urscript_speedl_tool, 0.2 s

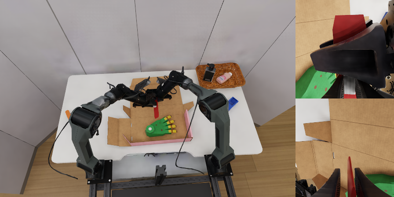R 4 920 489, -55 81 -18, 82 57 8, 17. L 9 889 456, 73 68 4, 68 -73 0, 14. Camera 1051, -2 88 48, 100 2 0

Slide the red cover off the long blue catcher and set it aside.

speedl(in_tool([0.006, -0.001, -0.030, 0.15, 0.26, 0.01]), a=5) # right
rq_move(210) # right
speedl(in_tool([-0.001, 0.002, 0.000, 0.00, -0.02, 0.00]), a=5) # left
rq_move(255) # left
